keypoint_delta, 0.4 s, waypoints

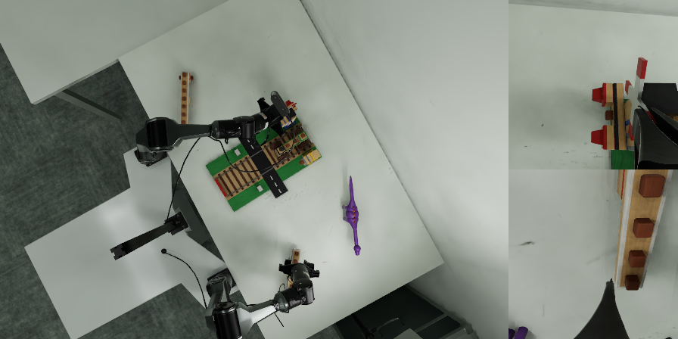R 166 1238 -301, 3 98 18, -99 0 16, 55. L 105 1146 255, 58 72 38, 54 0 -84, 4. Camera 1331, 0 100 4, 100 0 0

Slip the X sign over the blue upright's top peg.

R499501500506499501497500502 L500511501501498502507498494
